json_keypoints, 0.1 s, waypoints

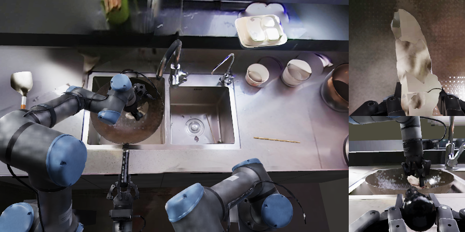R 158 117 259, 100 0 0, 0 -100 0, 36. L 466 86 186, -6 -11 -99, -71 -69 12, 42. Camera 0 0 1396, 36 -9 -93, -4 -100 8
{"right": {"points": [38.2, 117.7, 258.6, 158.3, 145.4, 259.2, 158.1, 89.0, 259.2]}, "left": {"points": [473.4, 99.3, 305.0, 444.5, 64.2, 189.8, 488.2, 106.9, 182.2]}}

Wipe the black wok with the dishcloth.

{"right": {"points": [38.2, 117.6, 259.1, 158.2, 126.6, 259.2, 158.1, 106.6, 259.1]}, "left": {"points": [472.1, 101.5, 306.8, 452.1, 78.8, 190.2, 469.1, 93.6, 186.6]}}
